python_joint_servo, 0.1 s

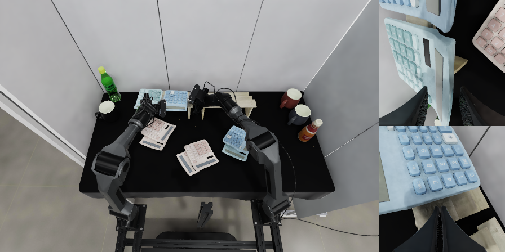R joints 25 126 -110 30 38 -61, 505 16 131, 45 59 -67, 88 -43 21, 0. L joints -20 100 -80 35 44 53, 462 241 151, 61 20 -77, -79 7 -61, 34. Camera -128 41 985, 50 -1 -87, -3 -100 -1
right.servo_j([0.432, 2.201, -1.919, 0.528, 0.660, -1.069])
right.gripper.move(0.000)
left.servo_j([-0.343, 1.749, -1.400, 0.611, 0.770, 0.918])
left.gripper.move(0.034)

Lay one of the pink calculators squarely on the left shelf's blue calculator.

right.servo_j([0.432, 2.215, -1.912, 0.516, 0.675, -1.066])
left.servo_j([-0.352, 1.729, -1.399, 0.601, 0.791, 0.927])
